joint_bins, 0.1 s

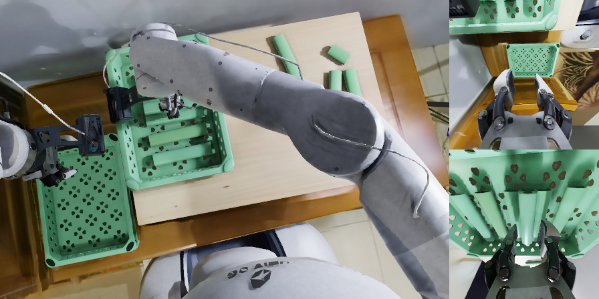R joints -12 -105 -26 -36 -2 -34 66, 459 90 277, 0 4 -100, 100 -1 0, 42. L joints 13 -20 5 -106 30 -52 -49, 361 295 367, 0 -21 -98, -100 1 0, 40. Camera 201 27 1153, 15 -3 -99, -20 -98 0

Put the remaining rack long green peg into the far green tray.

135 132 132 118 133 131 134 86 128 128 128 128 128 128 128 81
